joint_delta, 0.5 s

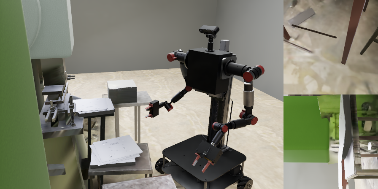R joints 79 -107 -37 -63 104 75 -48, 372 -365 77, 97 25 0, 0 0 -100, 70. L joints -79 -88 104 -102 16 45 -20, 543 389 29, 73 0 -68, -1 -100 -1, 70. Torso joints 485. Base. Head 0 36. Camera 1596 1220 979, -56 -76 -34, -80 59 0

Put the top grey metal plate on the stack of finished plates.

B525505521
